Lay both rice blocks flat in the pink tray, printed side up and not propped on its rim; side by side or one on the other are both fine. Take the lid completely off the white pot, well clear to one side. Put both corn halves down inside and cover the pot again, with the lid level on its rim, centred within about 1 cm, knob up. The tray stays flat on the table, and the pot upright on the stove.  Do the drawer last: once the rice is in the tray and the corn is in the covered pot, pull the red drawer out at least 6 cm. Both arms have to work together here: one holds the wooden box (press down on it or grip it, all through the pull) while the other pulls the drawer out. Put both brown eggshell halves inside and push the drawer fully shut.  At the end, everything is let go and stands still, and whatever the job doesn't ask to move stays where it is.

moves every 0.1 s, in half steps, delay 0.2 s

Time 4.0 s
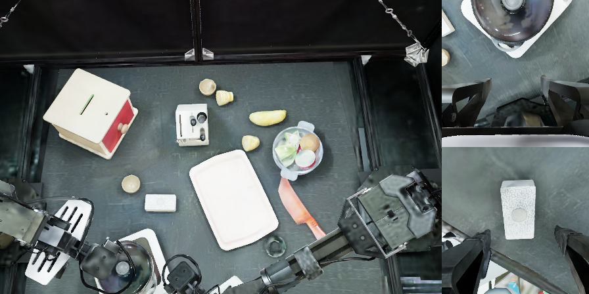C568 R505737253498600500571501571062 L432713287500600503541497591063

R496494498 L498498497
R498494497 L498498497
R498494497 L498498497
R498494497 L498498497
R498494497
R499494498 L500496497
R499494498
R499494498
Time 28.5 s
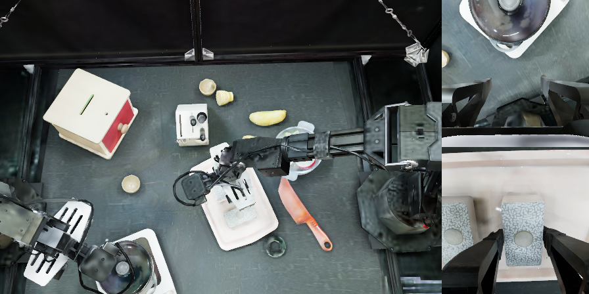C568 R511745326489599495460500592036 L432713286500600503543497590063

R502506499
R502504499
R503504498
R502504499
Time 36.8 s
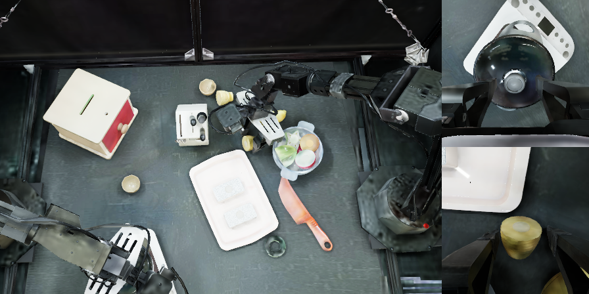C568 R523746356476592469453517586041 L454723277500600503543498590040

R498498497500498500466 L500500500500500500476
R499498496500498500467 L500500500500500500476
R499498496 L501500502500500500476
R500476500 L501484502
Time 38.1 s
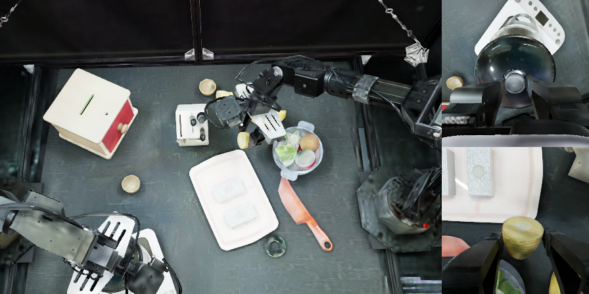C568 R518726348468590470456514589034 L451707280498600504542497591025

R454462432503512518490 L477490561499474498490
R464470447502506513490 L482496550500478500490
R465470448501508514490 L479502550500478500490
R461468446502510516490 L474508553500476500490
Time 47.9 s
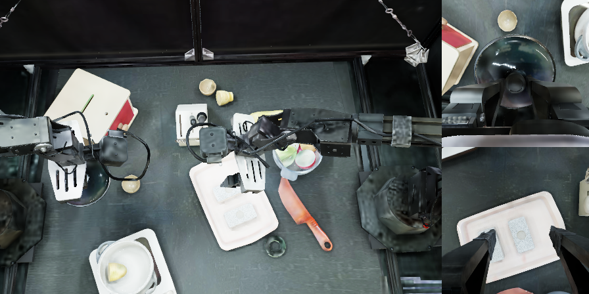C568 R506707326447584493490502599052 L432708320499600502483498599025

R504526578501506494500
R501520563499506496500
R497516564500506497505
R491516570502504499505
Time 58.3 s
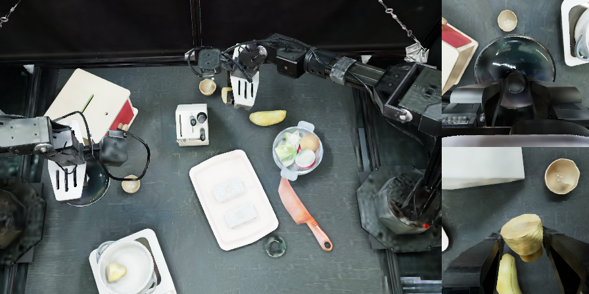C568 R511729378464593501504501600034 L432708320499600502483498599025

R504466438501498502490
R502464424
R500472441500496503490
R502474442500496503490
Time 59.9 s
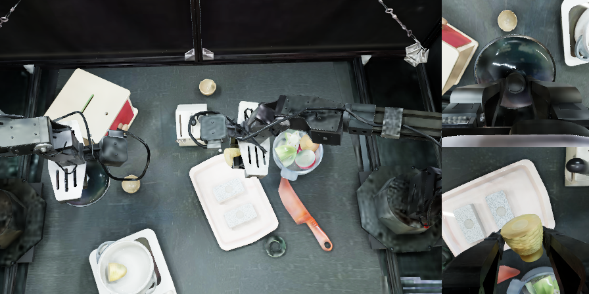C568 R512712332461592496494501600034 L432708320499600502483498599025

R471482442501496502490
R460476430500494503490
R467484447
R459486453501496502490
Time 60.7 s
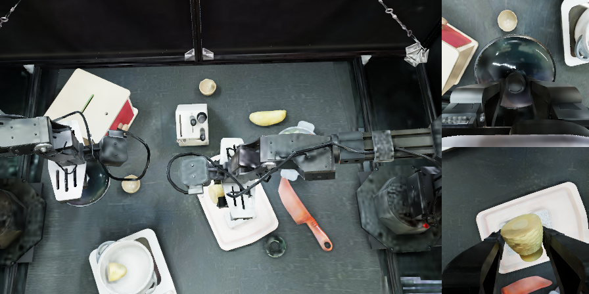C568 R503708311461592494488502599034 L432708320499600502483498599025

R435494461500498503490
R425492453500496503490
R443490465
R443492462501496504490
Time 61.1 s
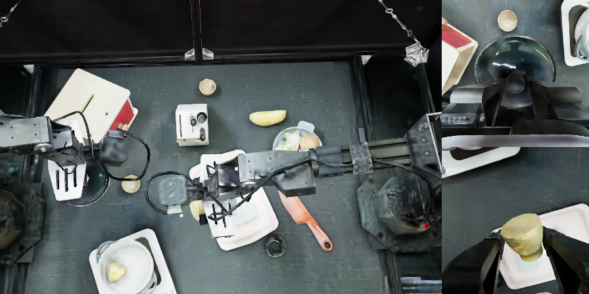C568 R494708303461592493485502599034 L432708320499600502483498599025

R435490461
R426490452501496504490
R443490462
R443488462500496503490
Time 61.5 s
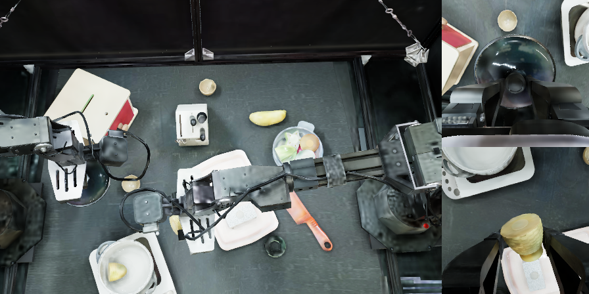C568 R484708296460591492483501598034 L432708320499600502483498599025

R435488461499498506490
R427488454499496506490
R445486461
R445492461
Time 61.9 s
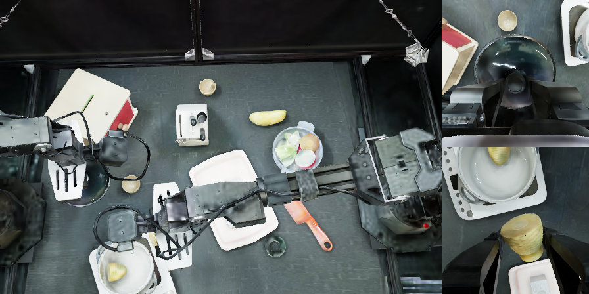C568 R475709290461591491480501598034 L432708320499600502483498599025

R436500460499498506490
R440502462
R455512471
R466524480
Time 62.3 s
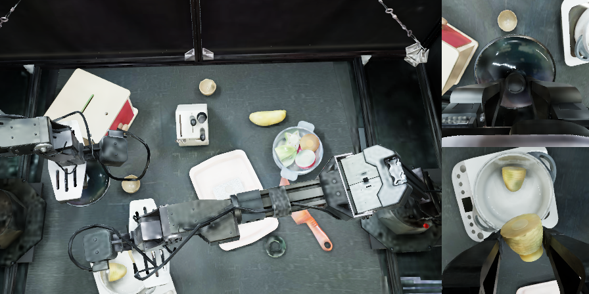C568 R464711282460591490477501597034 L432708320499600502483498599025

R477534489
R485536493
R490524497
R494526499
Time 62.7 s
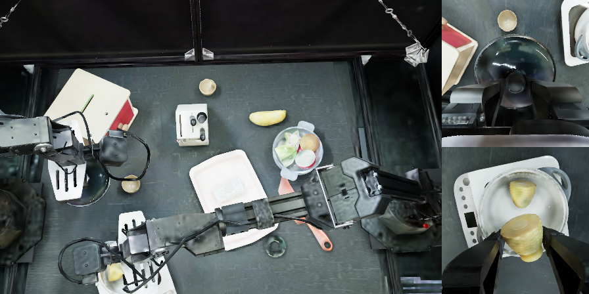C568 R460718279460591489477501597034 L432708320499600502483498599025

R497524500
R498526501
R497516500
R497514500
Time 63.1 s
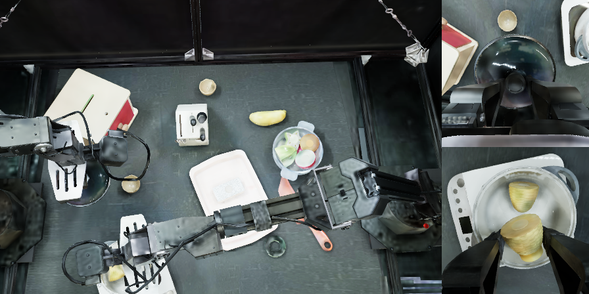C568 R459724278459591489477501597034 L432708320499600502483498599025

R497508500
R497510500
R497508500
R497510500
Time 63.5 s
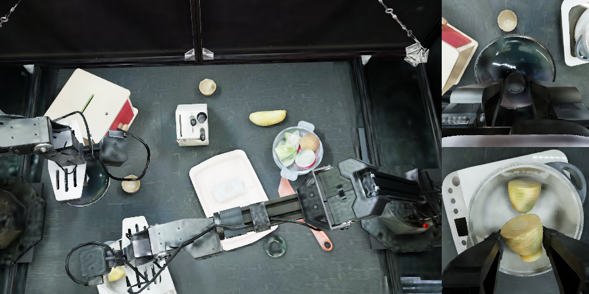C568 R459727278459591489477501597034 L432708320499600502483498599025

R497510500
R497504500
R497498500
R497492500
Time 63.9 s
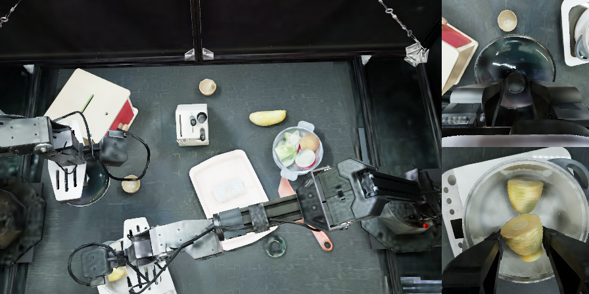C568 R459730278459591489477501597034 L432708320499600502483498599025

R496492501
R494490499
R497492500
R496490501
R496488501
R496490501
R494488499
R496488501
R497490500
R494488499
R496488501
R496490501500500503514
R494488499500500503511
R496490498500500503508
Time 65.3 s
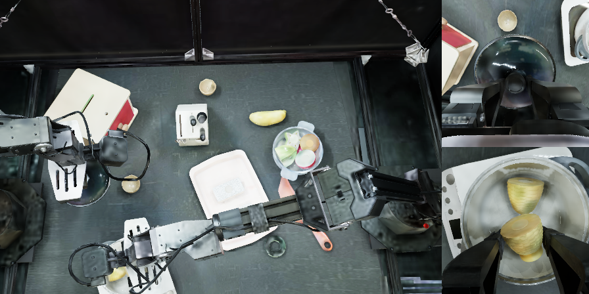C568 R459731278459591489477501597034 L432708320499600502483498599025

R496490501
R496490501
R494488499
R494466499
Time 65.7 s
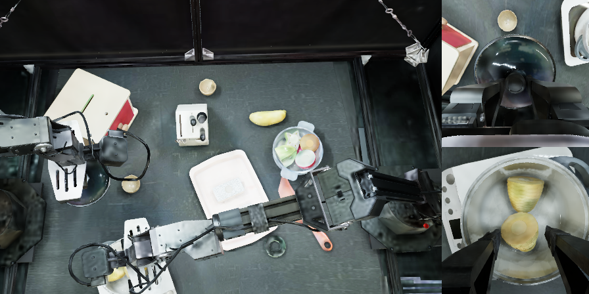C568 R459731278459591489477501597043 L432708320499600502483498599025

R496444501499500506500
R494416499498500511500
R493392500496500515500
R491376501497500517500
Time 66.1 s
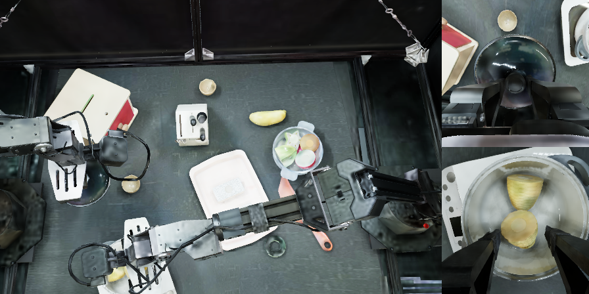C568 R460730279461591489477501597043 L432708320499600502483498599025

R492400499498500514500
R503414525496502515500
R514420547496502518500
R523420562496502518500
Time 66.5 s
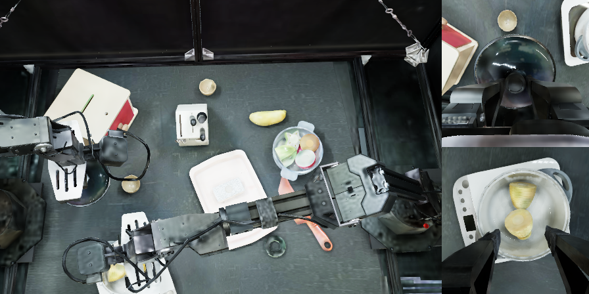C568 R460719279457589489477501597043 L432708320499600502483498599025

R526434580496504518500
R530450587496504518500
R534458584496504518500
R523468560498504514500
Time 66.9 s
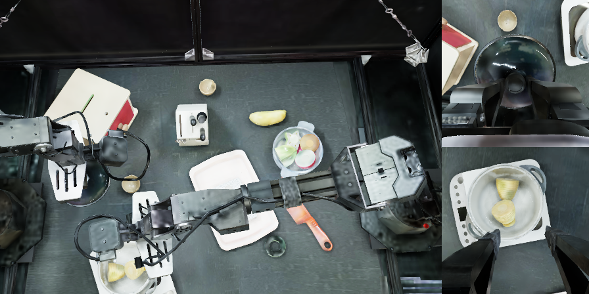C568 R464709288449585486476501597043 L432708320499600502483498599025

R523470560498504514496
R527470565496502515495
R530466577496504515500
R521470566497506512500
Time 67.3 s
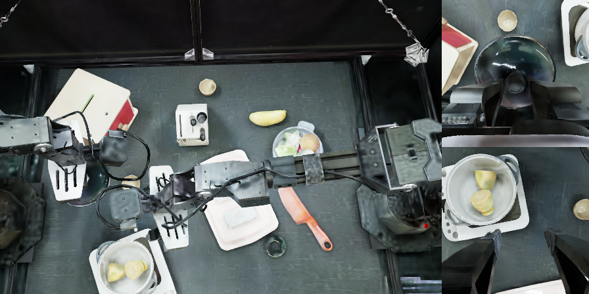C568 R469706298443581485476500597041 L432708320499600502483498599025

R516476567497506512500
R514476571496504515500
R514476584496504515500
R509480570497506512500
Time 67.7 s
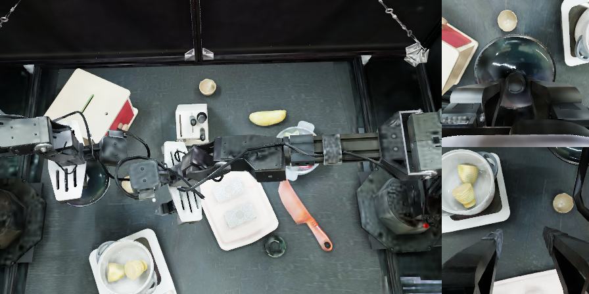C568 R473704309438577485476500597039 L432708320499600502483498599025

R500482569497506512500
R493484569495502514500
R491484583496504515500
R494488571495506511500
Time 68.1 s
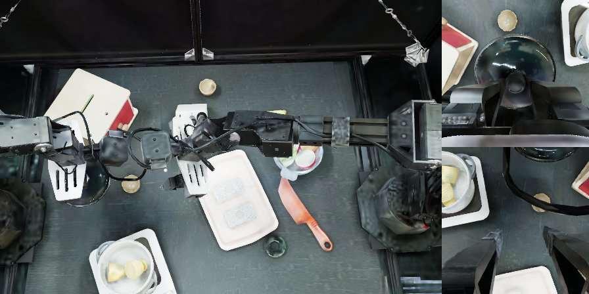C568 R474702321433572484477499597039 L432708320499600502483498599025

R483496566494506509495 L506498491500504500490
R473502566495504511495 L513498481500510500490
R464498580495504514500 L519496472500514500490
R473492569495506511500 L515494477502510499490
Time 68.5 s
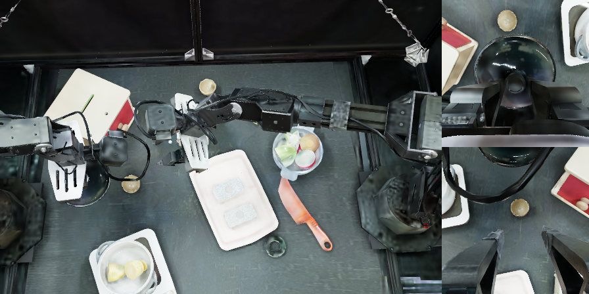C568 R473700331428568484478499597037 L432708320499600502483498599025

R466492566494506512500 L521494470502514499490
R457494563495502514500 L530492459502520499490
R448496572496504515500 L536492447502524499490
R462492560495504511500 L526492461500518497490
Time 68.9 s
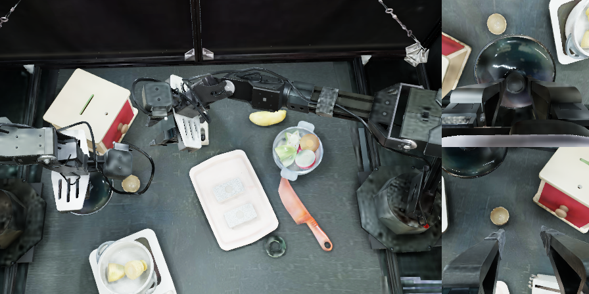C568 R467702343424563483478499598034 L435708315498600502492498600025

R462492560497504512495 L526492461500518497490
R454492563498502514495 L531490458500520497490
R447494573496504515500 L537490446500526497490
R463490558497504512500 L528492460500520497490
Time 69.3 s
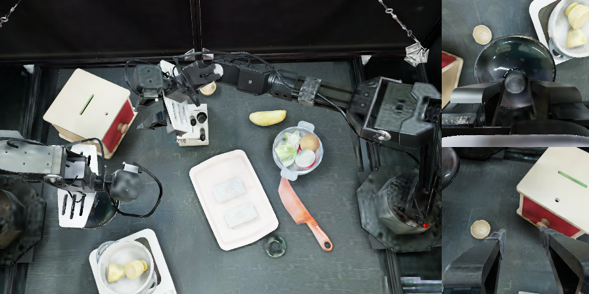C568 R461703351421558483479500598033 L438708309498600502502498600025

R463490561497504512500 L528492460500520497490
R455490564496502515500 L530490456500522497490
R447494570496502515500 L535490445499526498490
R463490558497504512500 L527490459499520498490
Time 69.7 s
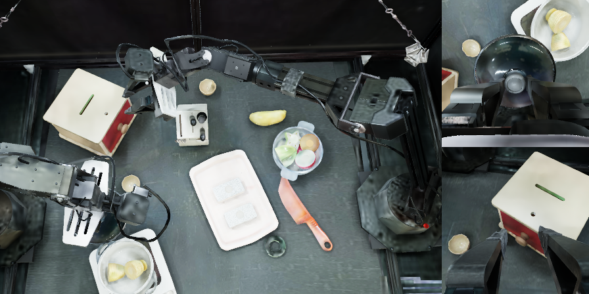C568 R452705362416552483480500598030 L443707300499600502516498599025

R462496557497504512500 L528492457500522497490
R453498554498502514500 L533492449500526497490
R449502556498502514500 L534492441500528497490
R458502548498502514500 L530498446500522497490
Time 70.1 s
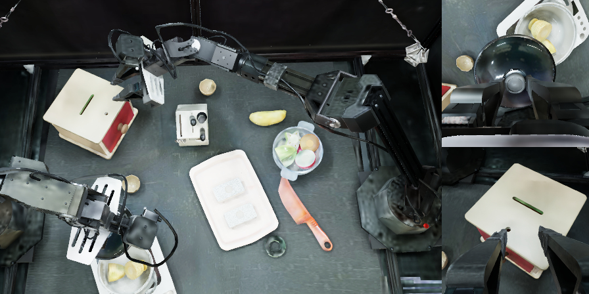C568 R445707370413547483481500598030 L448707293499600502528498596025

R468498538497502512500 L526506454500516497490
R474496526498502511500 L521508460499512498490
R481494521499502508500 L521504468499510496490
R489486515500502507500 L514498478499508496490
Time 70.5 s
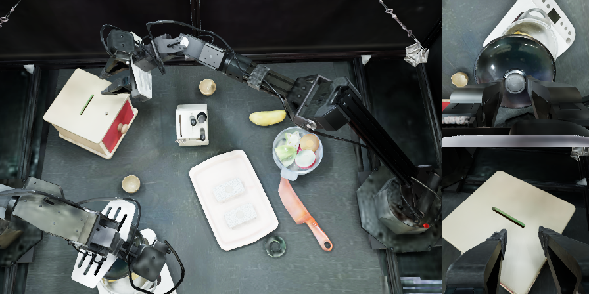C568 R437712376411542482480500598030 L452708285499600503539498592025

R495480511499502506500 L508502484
R498476511 L506504488
R499478513 L505510489
R500476510 L502512489
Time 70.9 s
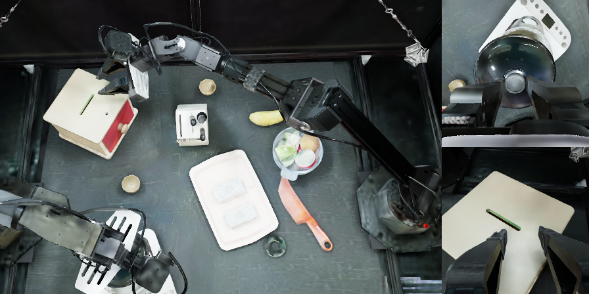C568 R435713377410541482480500598030 L454710282499600503542498591025

R501478509 L499516491
R501476509 L497516492
R501478509 L495510494
R501478512 L495506496
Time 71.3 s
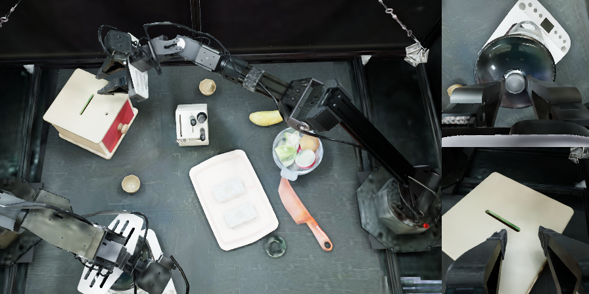C568 R435713377410540482480500598030 L455712280501600502543498590025

R501478509 L496504498
R501478509 L496502498
R501480509 L496502498
R501480509 L496502498
R501480509 L496502498
R501480509 L496502498
R501480509 L496500498
R502484506 L495500496
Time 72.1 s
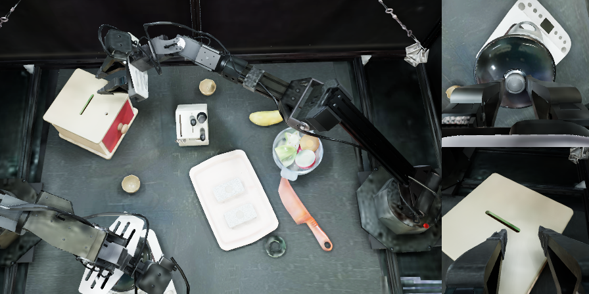C568 R435713378410540482481500598030 L455713280501600502543498590025

R501486502 L496500498
R501486502 L496500498
R501486502
R502488503
R500486500
R501486504
R500488500
R501486504
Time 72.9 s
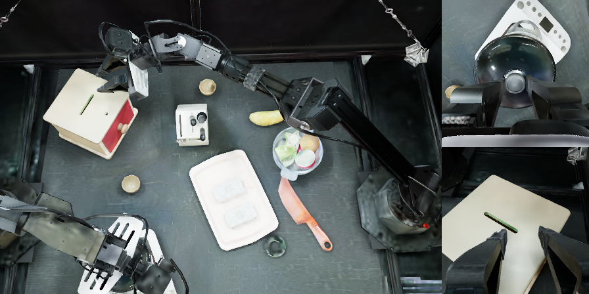C568 R435712378410539482481501598030 L455713280500600503543498590025

R501486504
R501488504
R501488504
R502490503
R501490504
R501490502
R502490503
R501490504
R502490503 L501514494
R502490503 L499528491
R502490503 L499526488
R501490504 L499528491
R502492503 L499528496
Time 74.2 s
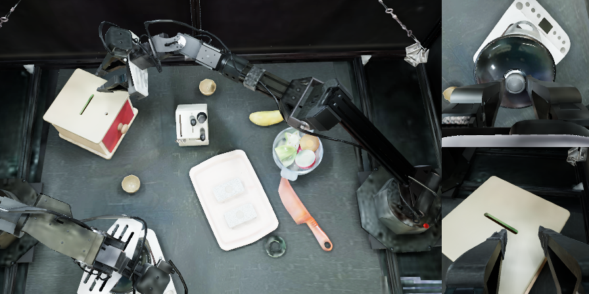C568 R435712378410539482481501598030 L455714279501600502543498590025

R502490503 L499528496
R502490503 L500524497
R502490503 L500522497
R502490503 L502522499
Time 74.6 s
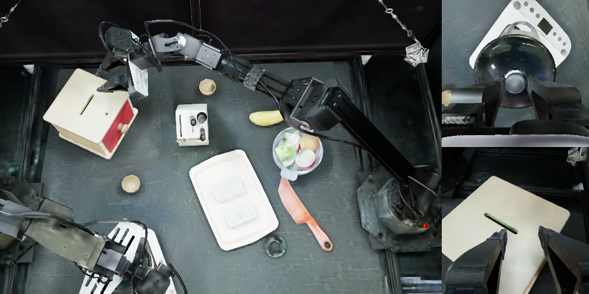C568 R435712378410539482481501598030 L455718278501600502543498590025

R502490503 L500524500
R501490502 L500522500
R502490503 L500518500
R501492502 L500512500
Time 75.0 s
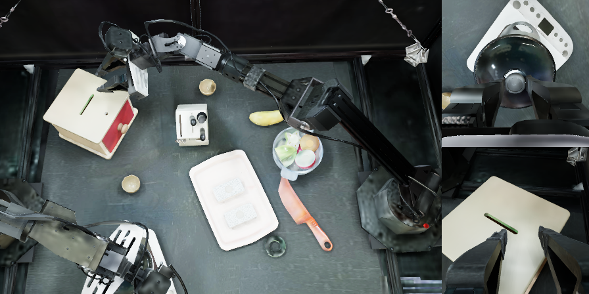C568 R435712378410539482481501598030 L455720278501600502543498590025

R501492502 L498510501
R500492500 L500508500
R500492500 L500508500
R501490502 L500508500
R500492500 L500508500
R501492502 L500508500
R500492500 L500508500
R501492502 L500508500
R501492502 L500508500
R500492500 L500508500
R501492502 L500506500
R500492500
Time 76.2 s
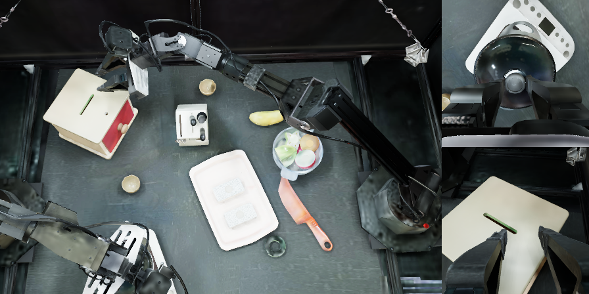C568 R435712378410539482481501598030 L455722278501600502543498590025

R500492500
R501492502
R500492500
R500492500
R500492500
R500494500 L500500500500498500514
R500492500 L500500500500498500514
R500492500 L499500498500500500512
R500492500
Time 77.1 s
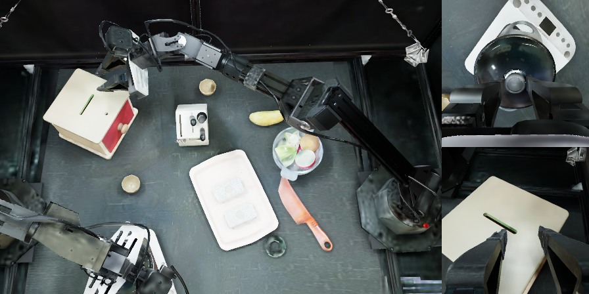C568 R435712378410539482481501598030 L455723278501600502543498590026

R500494500
R500494500
R500494500
R500494500 L501478502
R500496500 L501456502
R500494500 L502440523504498499508
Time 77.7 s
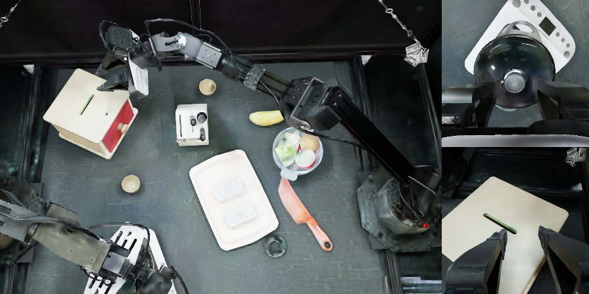C568 R435711378410539482481500598030 L454723278500600503543497590038

R500496500 L504430544508498494508
R500494500 L505438551510498493500
R500494500 L505462565516498491500
R500494500 L502484575521496492500
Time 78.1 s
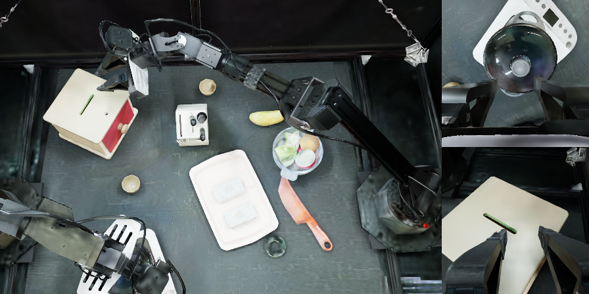C568 R435711378410539482481500598030 L453716282498600507542494590045

L497498586524496492500
L497502564516496496500
L497502564516496496500
L494506573519496496500
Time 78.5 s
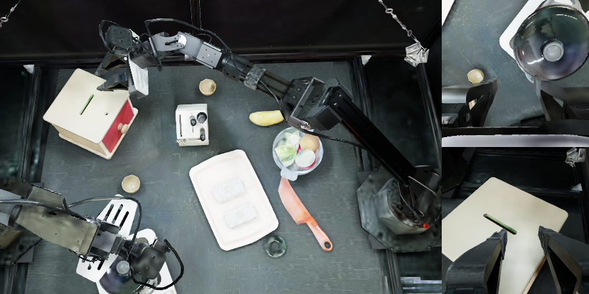C568 R435711378410539482481500598030 L452713292501598518541483590045

L491508587524494495500
L494504563516496496500
L494504563518496494500
L494506573521496495500
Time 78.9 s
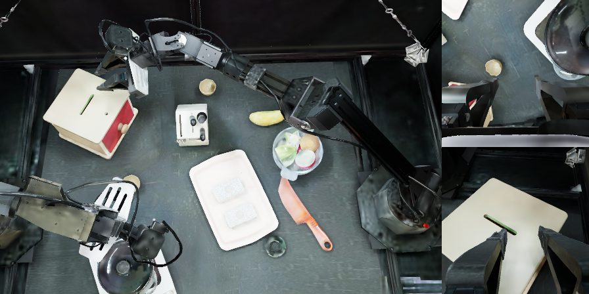C568 R435711378409539483481500598030 L451715305503595530539471587045

L491508587525494494500
L494504563518494497500
R500512500 L494504563519494496505
R500522500 L492506575522494496505
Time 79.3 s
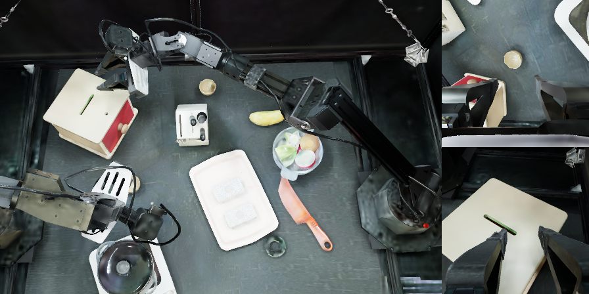C568 R435711378409539483481500598030 L450717316504591542537460584045

R499530498 L490510589525494494500
R499524498 L492506565516496496500
R500528497 L492506565518496497500
R500542497 L493506572522496496500
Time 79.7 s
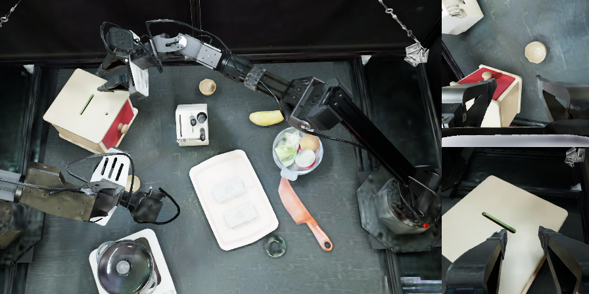C568 R435712379409538483481499598030 L449719328505585552534449579050

R500546497 L489508587526494496500
R500538497 L491508566519496499500
R500538497 L491512563519496499500
R500542497 L493516572522494496500
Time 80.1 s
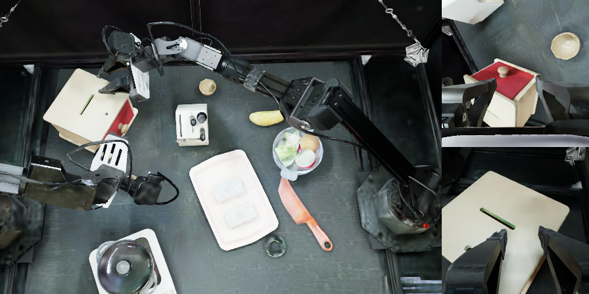C568 R435715379409538483481498598030 L448720338506579562531440574050

R500544497 L488520583525494497500
R500552497 L489530574519496499500
R500560497496500495500 L493536562513498501500
R500554497496500495500 L495528541507498503500
